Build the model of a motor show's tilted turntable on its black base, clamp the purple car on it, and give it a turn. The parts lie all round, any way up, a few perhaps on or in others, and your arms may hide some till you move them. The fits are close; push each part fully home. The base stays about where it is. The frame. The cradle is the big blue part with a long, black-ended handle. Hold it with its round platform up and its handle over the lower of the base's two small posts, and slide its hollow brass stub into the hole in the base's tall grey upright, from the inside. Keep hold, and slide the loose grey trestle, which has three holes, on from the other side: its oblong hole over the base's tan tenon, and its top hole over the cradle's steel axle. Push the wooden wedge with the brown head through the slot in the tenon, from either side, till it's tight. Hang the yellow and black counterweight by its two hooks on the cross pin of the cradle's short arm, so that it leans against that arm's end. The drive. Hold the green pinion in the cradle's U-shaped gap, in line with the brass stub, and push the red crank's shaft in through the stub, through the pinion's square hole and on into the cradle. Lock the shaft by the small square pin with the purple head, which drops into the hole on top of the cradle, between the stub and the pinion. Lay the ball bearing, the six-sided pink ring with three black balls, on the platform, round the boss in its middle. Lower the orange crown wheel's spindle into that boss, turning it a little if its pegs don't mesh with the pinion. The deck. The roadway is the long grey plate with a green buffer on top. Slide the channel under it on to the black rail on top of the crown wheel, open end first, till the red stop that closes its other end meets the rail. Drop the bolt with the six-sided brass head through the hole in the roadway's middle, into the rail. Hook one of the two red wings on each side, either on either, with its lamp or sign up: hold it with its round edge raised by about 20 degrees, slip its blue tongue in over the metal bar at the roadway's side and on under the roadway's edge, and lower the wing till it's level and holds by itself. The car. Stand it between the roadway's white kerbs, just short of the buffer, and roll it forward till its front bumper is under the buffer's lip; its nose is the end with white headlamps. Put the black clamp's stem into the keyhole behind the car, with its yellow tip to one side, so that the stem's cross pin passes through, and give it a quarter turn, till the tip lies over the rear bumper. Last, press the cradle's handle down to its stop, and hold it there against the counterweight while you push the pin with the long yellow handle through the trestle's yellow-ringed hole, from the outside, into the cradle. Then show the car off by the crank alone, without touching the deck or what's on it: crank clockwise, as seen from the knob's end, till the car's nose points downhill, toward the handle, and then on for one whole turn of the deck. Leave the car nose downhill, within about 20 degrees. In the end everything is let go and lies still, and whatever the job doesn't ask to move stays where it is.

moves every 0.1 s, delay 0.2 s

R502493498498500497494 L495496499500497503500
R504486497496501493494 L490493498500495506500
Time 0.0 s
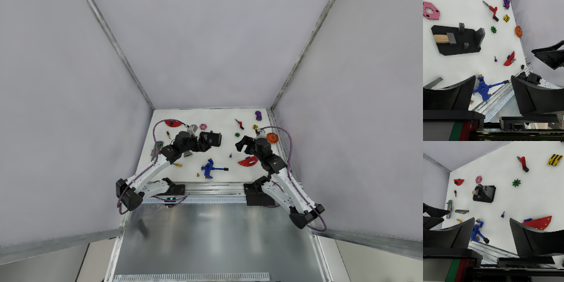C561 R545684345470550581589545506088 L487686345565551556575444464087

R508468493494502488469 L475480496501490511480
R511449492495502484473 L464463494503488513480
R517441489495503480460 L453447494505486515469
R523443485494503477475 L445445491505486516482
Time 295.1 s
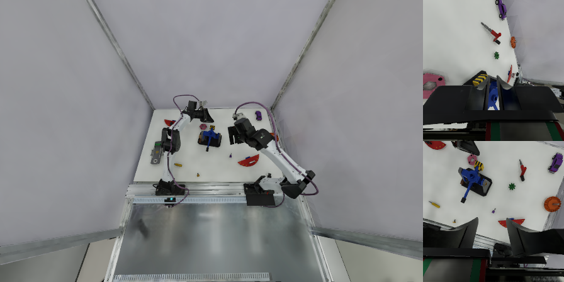C561 R534673351480573566596502527070 L501706410588542522547422459015

R499504495498494499500 L528439500517503492506
R497507499497496499500 L530436499518503491505
R498508499497497499500 L525443499516502492500
R498508500497498499500 L526439497517502491507
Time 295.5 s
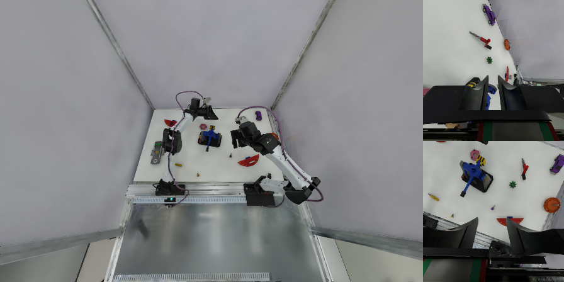C561 R536673347475572565594502533070 L509697410591536522542424450021

R498507500497498499500 L526437495517502491506
R498505500 L528433495518502490500
R499503500 L523440496516501491500
L524439493517502491507
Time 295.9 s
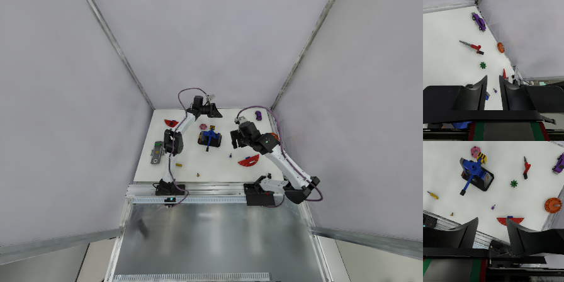C561 R536674347475573563594502535070 L516689408593529521536427443027

L524438491517501490507
L526433490518502489505
L521441492516501491500
L521438489516501490509
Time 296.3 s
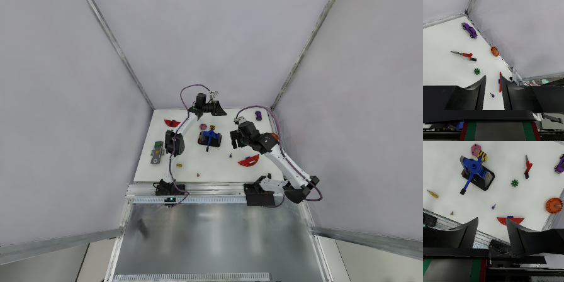C561 R535675347474574562593503536070 L523679406595522520530430435033

L521439486517501489509
L522437483517501488507
L518443486515501489500
L524449486517498489517
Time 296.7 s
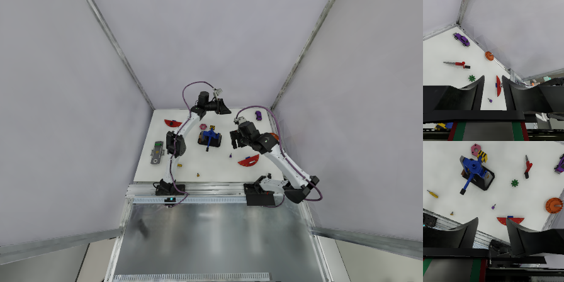C561 R535675347474574562593503536070 L530670402597515518523435428042

L530455488519496489516
L531475494518492492522
L530496499515489496512
L525515506513486499508
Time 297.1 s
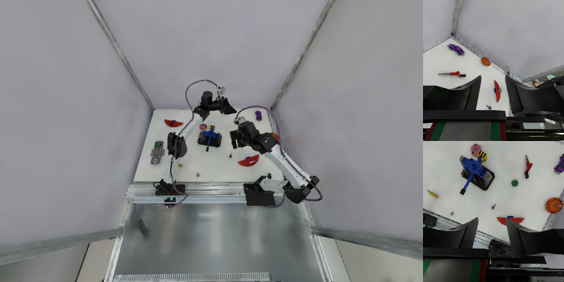C561 R535675347474574562593503536070 L538662398598507517517442421059

L515512512511486499500
L510515513511486500500
L509516512512486500500
L511524510512486501500
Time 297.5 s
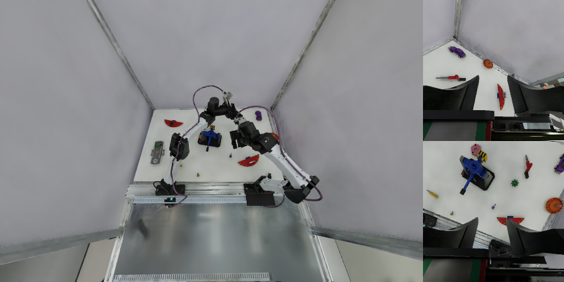C561 R535675347474574562593503536070 L546670396597507523524446419068

L510514506511489501500
L509512504512489500500
L508514505513488500500
L507526506512487502500
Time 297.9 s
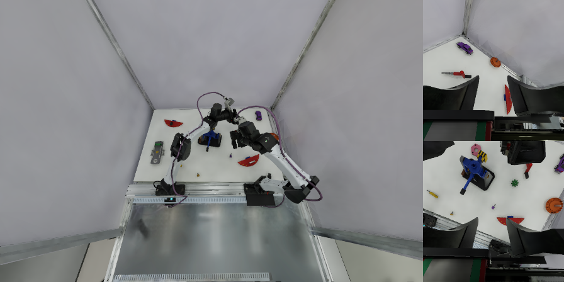C561 R535675347474574562593503536070 L549681397594512532533451420068

L505516505511489501500
L505513504512489501500
L504519504512489502500
L503529503512487503500
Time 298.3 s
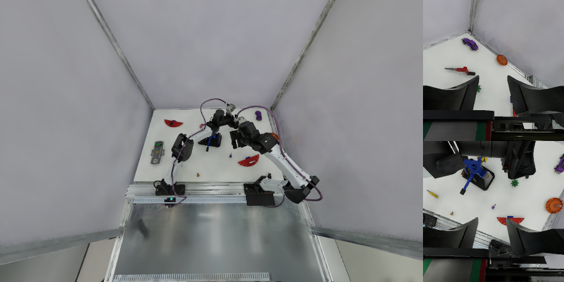C561 R535675347474574562593503536070 L550692396591515539541457420068

L503521503510490502500
L503523503511489503500
L502527503511489503500
L500531504510489504500
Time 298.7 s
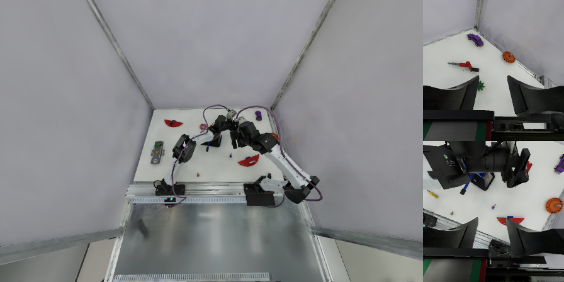C561 R535675347474574562593503536070 L551701394587518546549463421068

L499537502509489505500
L499539501509489505500
L497539501508489506500
L496539501507490506500
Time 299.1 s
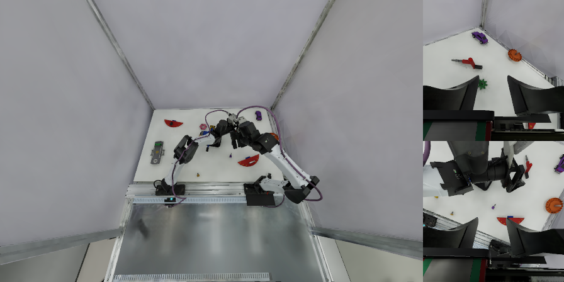C561 R535675347474574562593503536070 L551708393583519553556471422068

L496534501507491505500
L495530502507491504500
L495527502507492504500
L496526501507492504500
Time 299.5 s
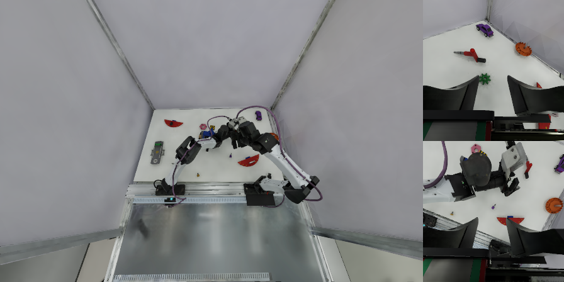C561 R535675347474574562593503536070 L550718391578522558562478425068

L496526500506492504500
L495526499506493505500
L495526499506493505500
L494526499506493505500
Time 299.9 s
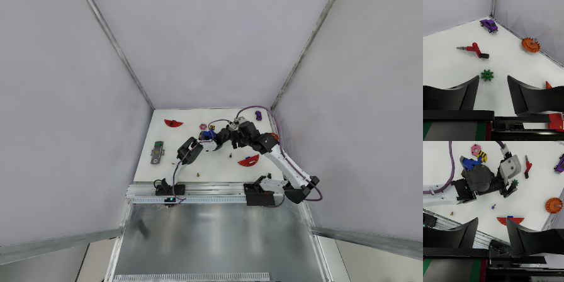C561 R535675347474574562593503535070 L549724391574524563567483427068

L493525500506492505500
L493524499505493505500
L494520500505494504500
L495518501505494503500
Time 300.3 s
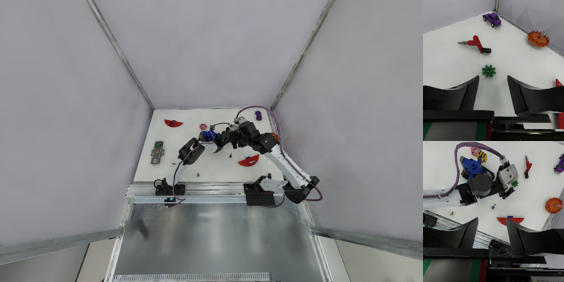C561 R535675347474574562593502535070 L548729390571526566570489429068

L495517501505494503500
L495517500504494503500
L494518500504494505500
L494517501505493505500
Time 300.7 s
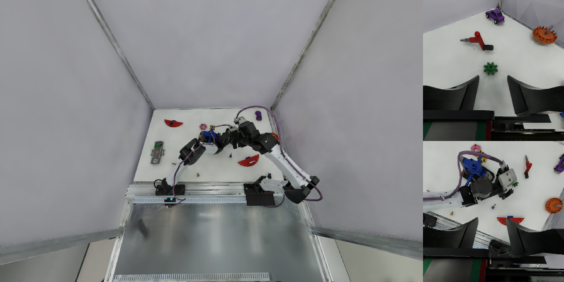C561 R535675347474574562593502535070 L547731390568526569572493431068

L495515502504494504500
L495515501503495503500
L496513501503496502500
L497511501503496501500
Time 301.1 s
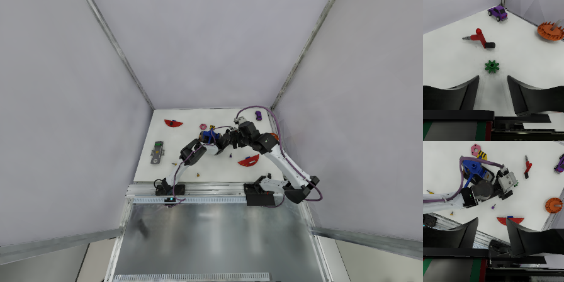C561 R535675347474574562593502535070 L546733389565527571574497433068

L497510501502497501500
L498510500502497501500
L498510500
L499506499
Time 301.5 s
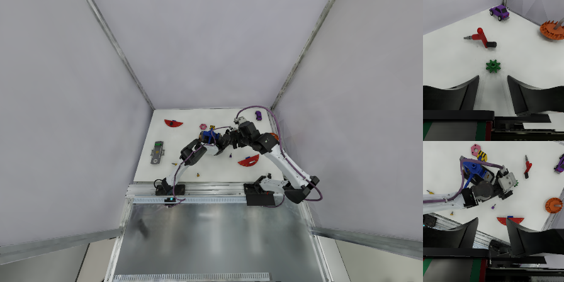C561 R535675347474574562593502535070 L546734390564527572575499434068

L499502500
L500498501
L500496501
L500498501
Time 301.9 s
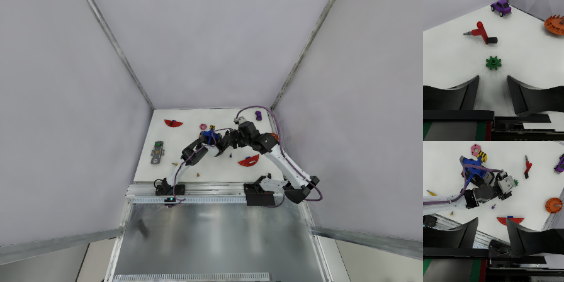C561 R535675347474574562593502535070 L545737389562527574576501435068

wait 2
L504501505
L509502511
L512503514
L515502517
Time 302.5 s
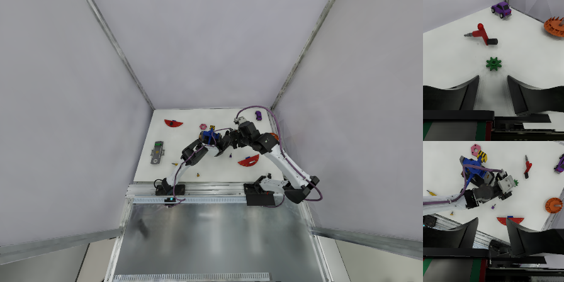C561 R535675347474574562593502535070 L545737390562526574576500436068

L510499513
L509498512
L508498511
L508498510
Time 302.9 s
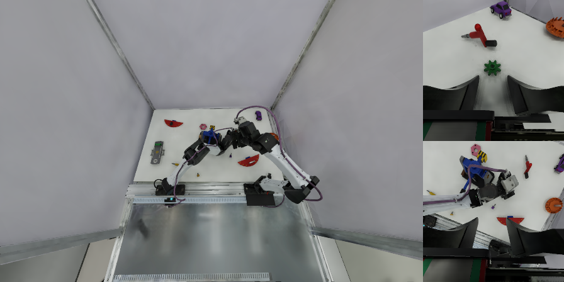C561 R535675347474574562593502535070 L549738392562526574576500436068

L507500510
L506501510
L507499511
L505500510
